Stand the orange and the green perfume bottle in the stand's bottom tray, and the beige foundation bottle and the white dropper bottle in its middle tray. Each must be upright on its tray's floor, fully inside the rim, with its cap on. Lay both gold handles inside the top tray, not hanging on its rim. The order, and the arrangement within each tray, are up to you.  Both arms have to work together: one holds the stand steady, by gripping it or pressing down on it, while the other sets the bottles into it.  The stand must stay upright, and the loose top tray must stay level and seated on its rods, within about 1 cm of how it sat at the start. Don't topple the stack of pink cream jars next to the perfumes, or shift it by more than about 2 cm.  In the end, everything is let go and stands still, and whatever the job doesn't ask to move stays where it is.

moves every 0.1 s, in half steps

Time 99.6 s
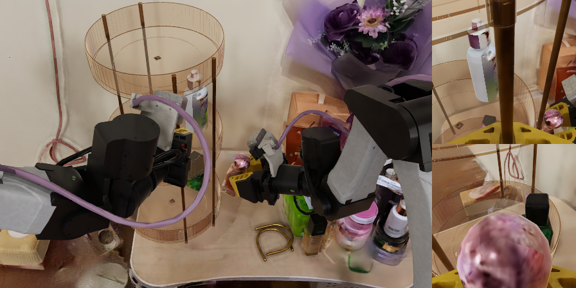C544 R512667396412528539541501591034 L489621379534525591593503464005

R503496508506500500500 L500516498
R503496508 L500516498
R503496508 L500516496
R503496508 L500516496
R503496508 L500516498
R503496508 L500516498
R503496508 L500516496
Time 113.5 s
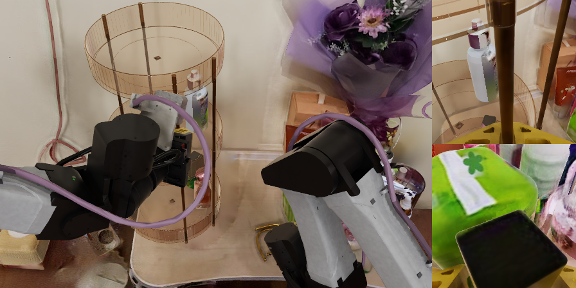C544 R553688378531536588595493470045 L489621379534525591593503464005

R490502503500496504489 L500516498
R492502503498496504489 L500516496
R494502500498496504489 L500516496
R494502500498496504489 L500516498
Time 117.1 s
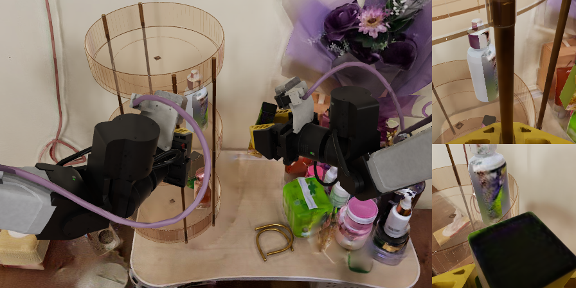C544 R521633397424519561563503578035 L489621379534525591593503464005

R454404504532442528500 L500516498
R452410502528442528500 L500516498
R452418502526444528500 L500516496
R463432495522458522500 L500516496
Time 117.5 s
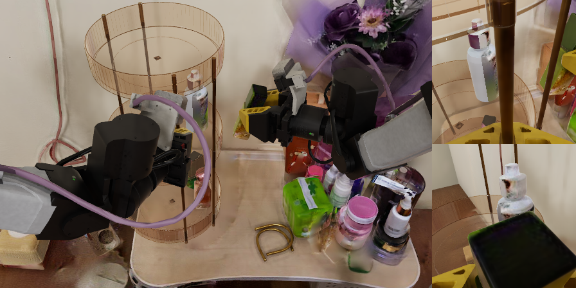C544 R515626400410506543543503590035 L489621379534525591593503464005

R477444488519472515500 L500516498
R487452485517482511500 L500516496
R491456493515490507500 L500516496
R494460498513494507500 L500516496
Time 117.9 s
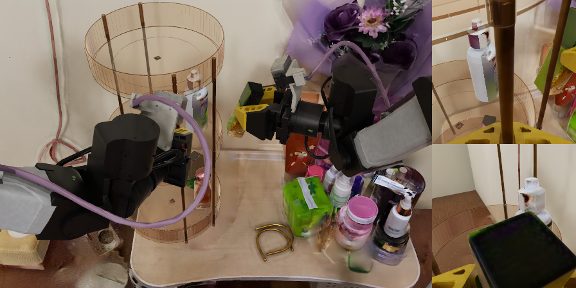C544 R513624398407502536536503593035 L489621379534525591593503464005

R496464500512496505500 L500516498
R496464502512496505500 L500516498
R496464502512496505500 L500516498
R496464502512496505500 L500516496
R496464502512496505500 L500516496
R496464502512496505500 L498516498
R496464502512498505500 L500516496
R496464504512498505500 L500516496
R496464504512498505500 L500516498
R496464504512498505500 L500516498
R496464504512498505500 L500516496
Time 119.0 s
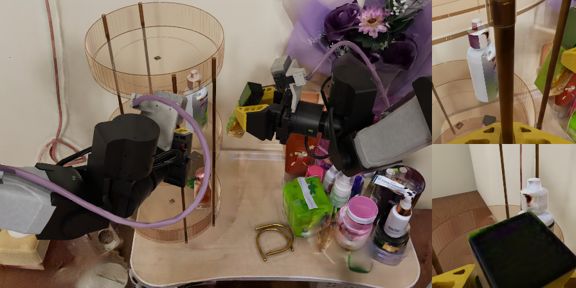C544 R513624398406501535535502594035 L489621379534525591593503464005

R496464504512498505500 L500516496
R498470502510498505500 L500516498
R498480500508498503500 L500516496
R500488498 L500516496
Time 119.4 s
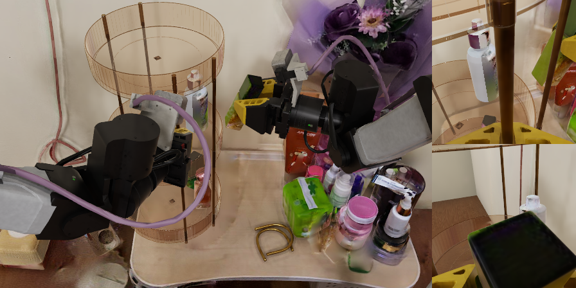C544 R513620399406498534534499594035 L489621379534525591593503464005

R500494498 L500516498
R500496500 L500516498
R500496500 L500516496
R500496500 L500516496
L500516496
R492492499500490502500 L500516498
R482488497502482506500 L498516498
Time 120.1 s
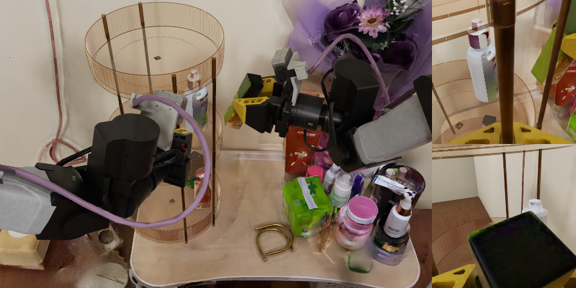C544 R512619399405496532532498595035 L489621379534525591593503464005

R474488496503476508500 L500516496
R471496494499472508500 L500516496
R452512496496466504500 L500516498
R432522501496462500500 L500516496
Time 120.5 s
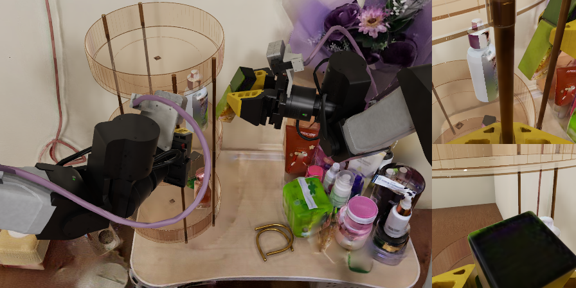C544 R507617401402492519519497598035 L489621379534525591593503464005

R440524499496470498500 L500516496
R449546492493478485500 L500516496
R459564491492484473500 L500516498
R468566500492492469500 L500516498
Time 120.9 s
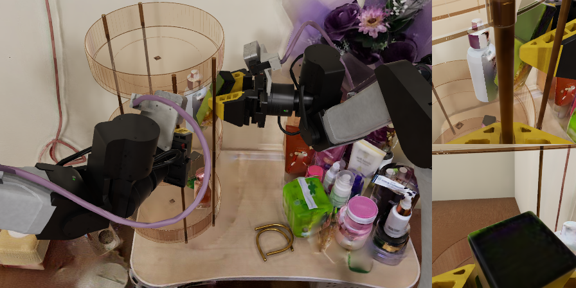C544 R500621402400497507508496600035 L489621379534525591593503464005

R474564502491500467500 L500516496
R484570497489502465500 L500516496
R490566495489504465500 L500516498
R493552492493502466500 L500516496
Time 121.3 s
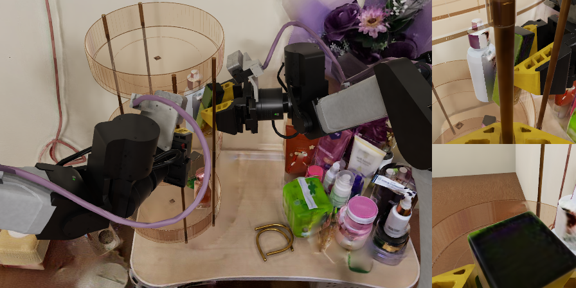C544 R497629403401512507507498600035 L489621379534525591593503464005

R493542489495500466500 L500516496
R493534485497498466500 L500516498
R492528481497498466500 L500516496
R499518486496498478500 L500516496
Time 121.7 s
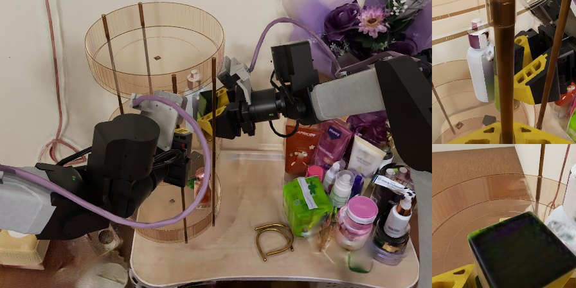C544 R496634403404526507507498600035 L489621379534525591593503464005

R505510490497498490500 L500516498
R507502491 L500516496
R503500492 L500516496
R501500490498498498514 L498516498
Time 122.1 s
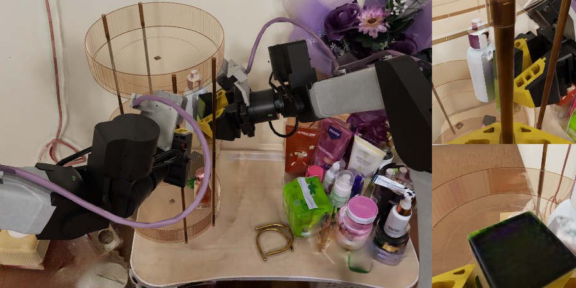C544 R496635403404528507506498600037 L489621379534525591593503464005

R501498490498498498512 L500516498
R501500490498498498508 L500516496
R501500490 L500516496
R503500490 L500516498
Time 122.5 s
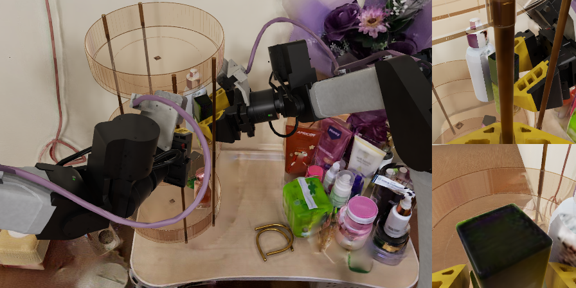C544 R496635403404528507506498600046 L489621379534525591593503464005

R501500490 L500516498
R519502481498496496500 L500516496
R534502469498494494500 L500516496
R556500468497500492500 L500516496
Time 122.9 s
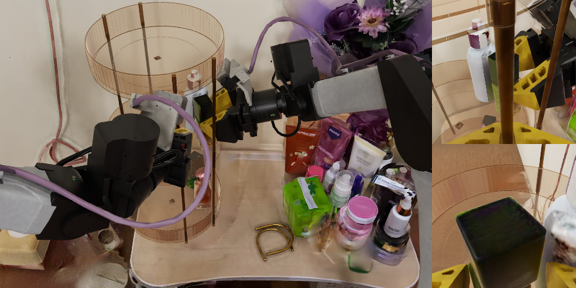C544 R498635403405529508507496600046 L489621379534525591593503464005

R570496467495504492500 L500516496
R567502465491510493500 L500516498
R560512467489516491500 L500516496
R554522468487520489500 L500516498
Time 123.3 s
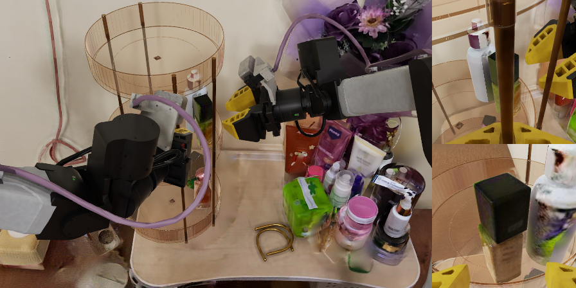C544 R508633401406531514513496599046 L489621379534525591593503464005

R552524474489526487500 L500516496
R552536468489534483506 L500516496
R551548460488540479506 L500516496
R547562454486544475510 L500516498
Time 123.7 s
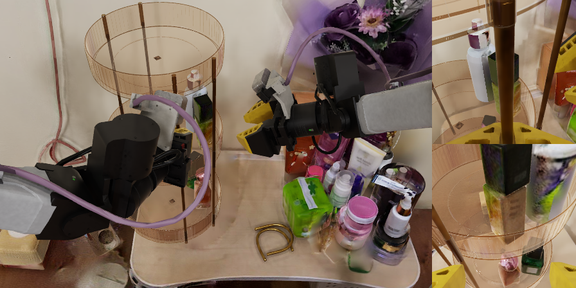C544 R516637396412538527529498596053 L489621379534525591593503464005

R543568457486548473507 L500516498
R541572459484550471510 L500516496
R541576459484550471506 L500516496
R543578463482552471509 L500516496
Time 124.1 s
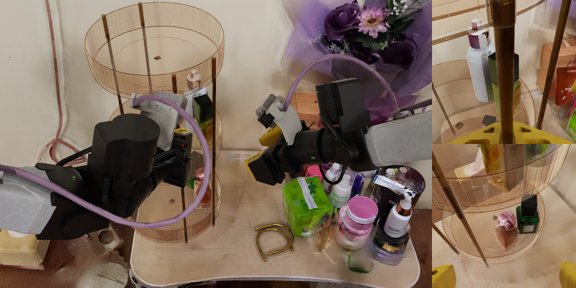C544 R521646389425551542548498588065 L489621379534525591593503464005

R547580462480554473507 L500516498
R549580460480556473510 L498516498
R551580458480556475507 L500516496
R553580458480558477510 L500516496
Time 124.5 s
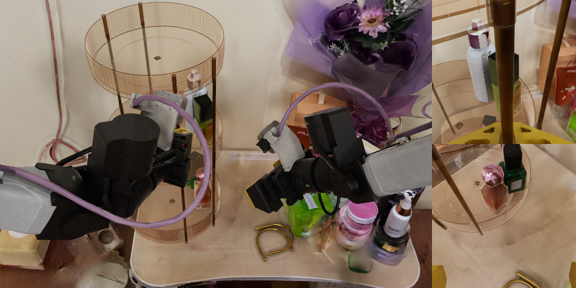C544 R525656382443563553567499574077 L489621379534525591593503464005

R557580457478560480507 L500516496
R559582455481560481511 L500516496
R559584453481560483508 L500516496
R549564464487546487500 L500516498
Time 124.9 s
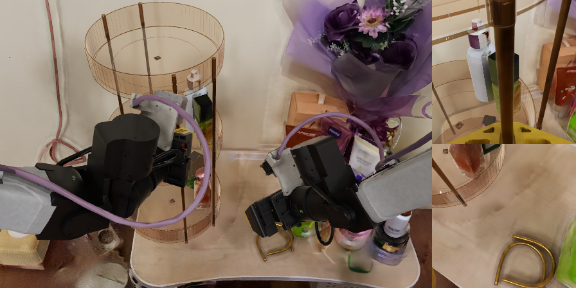C544 R530666375461571558583499556089 L489621379534525591593503464005

R551570462489546491505 L500516498
R555578458493546492505 L500516496
R549572458493538492500 L500516496
R545572464497530492500 L500516496
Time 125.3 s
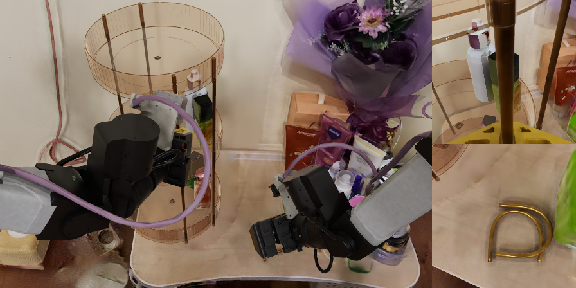C544 R534675370474575561591499540094 L489621379534525591593503464005

R536556479506526498500 L500516496
R532558477508520497500 L500516496
R530550478508516497500 L500516498
R520532494510512497500 L500516496
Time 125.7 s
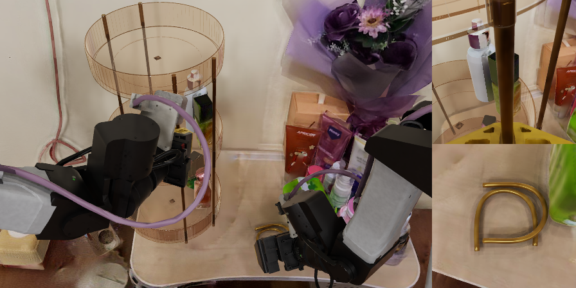C544 R537684367479574564594499533094 L489621379534525591593503464005

R512520505510508499500 L500516496
R509516507508506497500 L500516498
R508518505504504496500 L500516496
R510520503502504494500 L500516496
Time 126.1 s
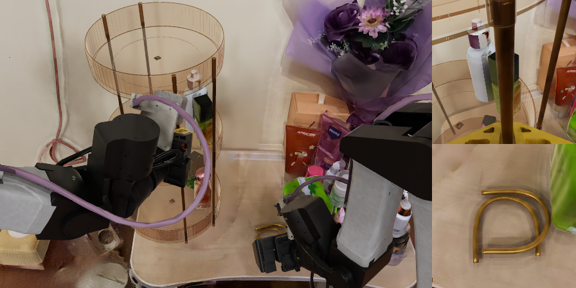C544 R536686369478571567595500531094 L489621379534525591593503464005

R510522503502504494500 L500516496
R512524499499502492500 L500516498
R514522495499502492500 L500516496
R515516493499502492500 L500516496
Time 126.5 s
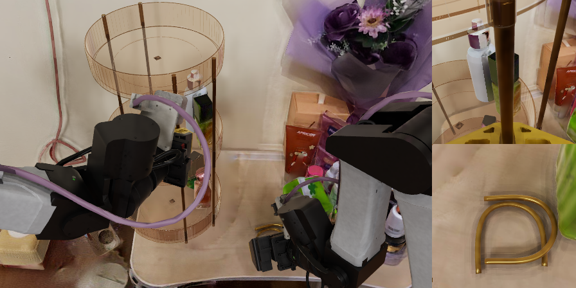C544 R535688371477569568595500531094 L489621379534525591593503464005

R517514491499502492500 L500516496
R519514488497502490500 L500516496
R521516486495502490500 L500516496
R521518486495502488500 L500516498
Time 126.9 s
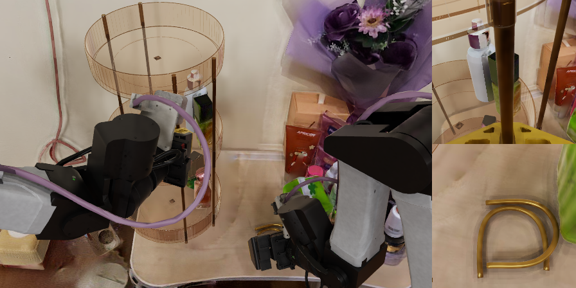C544 R534687372477568569595501531094 L489621379534525591593503464005

R521516486495502488500 L500516496
R521516486495502488500 L500516496
R523518484495502488500 L500516496
R523518484495502488500 L500516496
R523518484495502488500 L500516498
R523518484495502488500 L500516496
R523518484495502488500 L500516496
R523518484495502488500 L500516498
R519516484495502490500 L500516498
R515512487495500492500 L500516496
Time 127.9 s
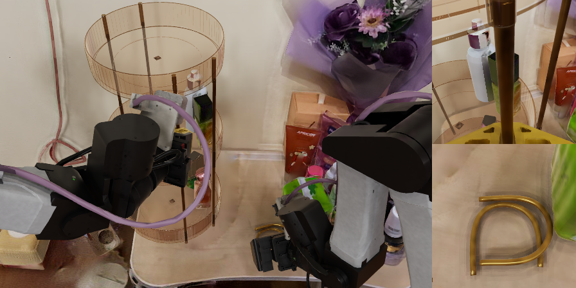C544 R536688371479569569595499530094 L489621379534525591593503464005

R511510489496500494500 L500516496
R511510489496500494500 L500516496
R509510487496500494500 L500516498
R509510487496500494500 L500516498
R509510487496500494500 L500516496
R511510489496500494500 L500516496
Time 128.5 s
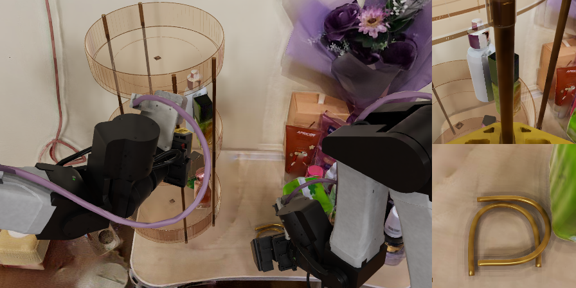C544 R536688371480569570595498530094 L489621379534525591593503464005

R511510489496500496500 L500516496
R511510489496500496500 L500516498
R509510487496500496500 L500516496
R507508489496498496500 L500516496
R507508489 L500516496
R507508489 L500516496
R500522500 L500516498494502502540
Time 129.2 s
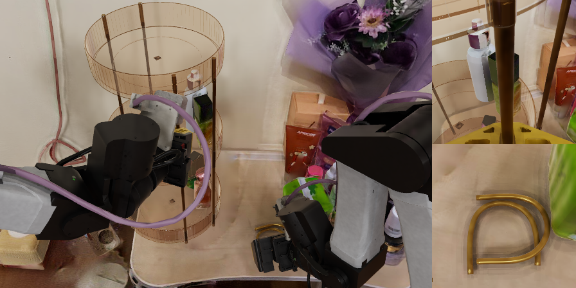C544 R536689371480569569595498530094 L489622379534526590593503464013

R493536511500496498500 L500516496494502502540
R489546517 L486510477494498504527
R484542525504496502500 L473490458496494502500
R482526525508496505500 L463464439502494498500
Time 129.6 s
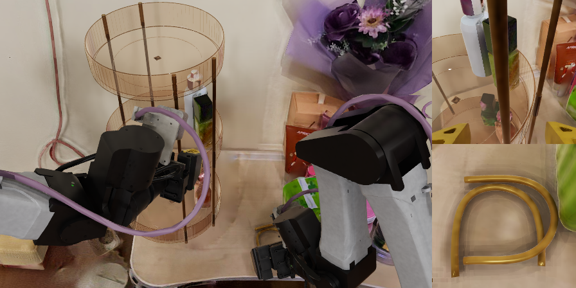C544 R536697372482571568595495531094 L487628375534534587593504462047

R482520523509496507500 L462442429508494495500
R485514515506496506500 L463440441510494495500
R489514511504496506500 L464448449510492497500
R489514509502496506500 L462456449510492501500
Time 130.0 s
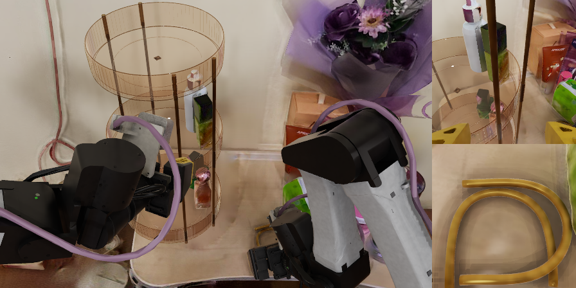C544 R535701374481569570595495531094 L485621364538531587592501460047

R495510508502500504500 L467466466510492501500
R496504506 L473472486508490501500
L476480502508488501500
L482480505508490499500
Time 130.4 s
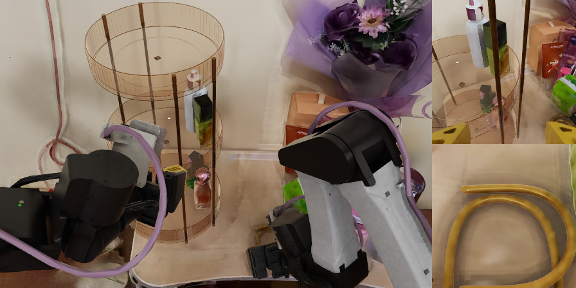C544 R535701376480568571595496530094 L483620360537531588592503461047

R500504500498500502494 L486476505508492497500
R500504498498500500494 L488476505508492497500
R500504498498500500488 L488474505508494497500
R500504498498500500488 L488474505508494497500
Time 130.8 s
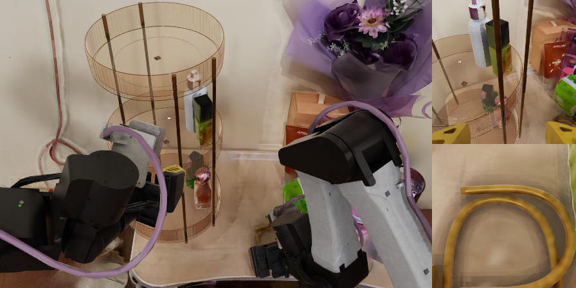C544 R535701376480568571595496530082 L482620360536531588592503461047

R500504498498500500488 L490474505508494497500
R500504498498500500488 L492474503508494497500
R500504496498500500488 L490474503508494495500
R500504496498500500488 L490474505508494495500
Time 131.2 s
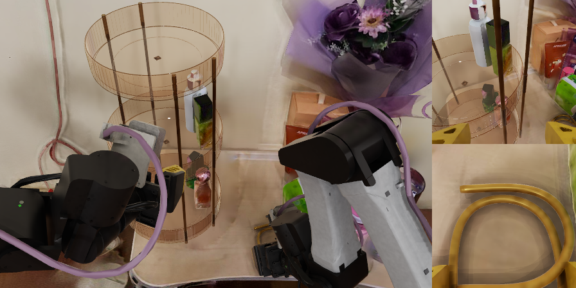C544 R535701376480568571595496530069 L482620360536531588592504461047

R502504496498500500488 L490474505508494495500
R500504496498500500494 L490474505508494497500
R500504496498500500494 L492474503508494497500
R501492486496500500494 L492474503508494495500
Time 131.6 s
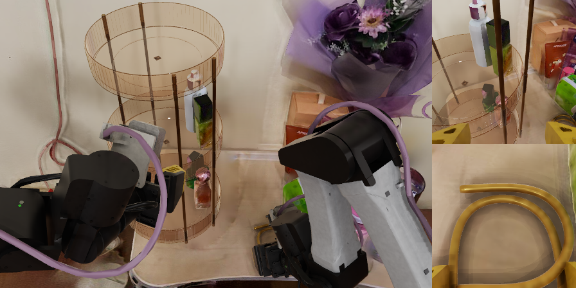C544 R535701376480568571595496530069 L482620360536531588592504462047

R502480476496502500504 L490474505508494495500
R496462478500502500500 L492474503508494495500
R487446487506504504500 L492474503508494497500
R480442502512504505500 L492474505508494497500
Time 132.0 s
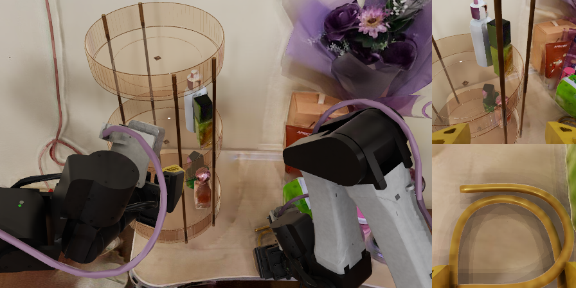C544 R534697373480568571595496530069 L482620360535531588592503462047

R486458505510506503500 L492474503508496497500
R494468502506506502500 L492474503508496495500
R498470500504504500500 L492474503508496495500
R494466502504504502500 L492474503508496495500
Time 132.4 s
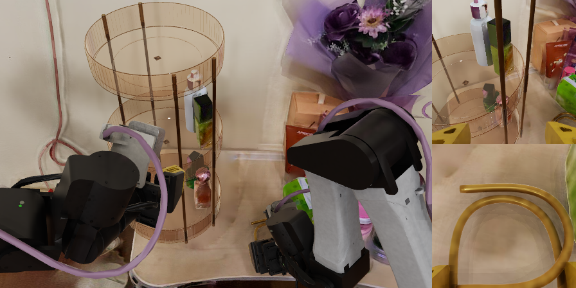C544 R532693374480566573596496529069 L482620360535531588592504462047

R492464503506502502500 L492472503508496495500
R492470501 L492472503508496495500
R494472500 L492472503508496495500
R494472500504502502500 L494474502508496497500
